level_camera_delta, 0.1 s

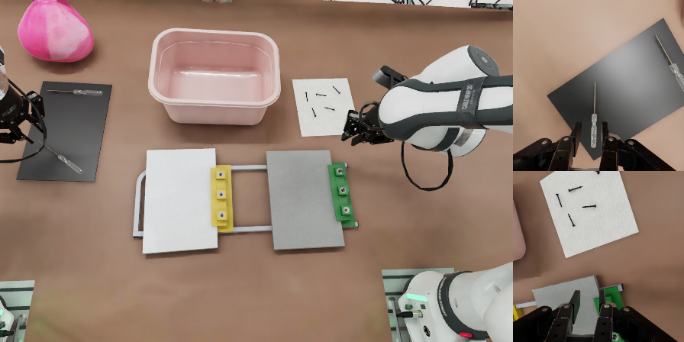R 317 741 395, -28 96 7, 93 29 -24, 25. L -443 742 371, 0 100 0, 56 -1 83, 27. Camera 859, 9 92 37, 99 -10 0

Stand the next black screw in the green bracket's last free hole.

R500518550518452502499 L500500500500500500501
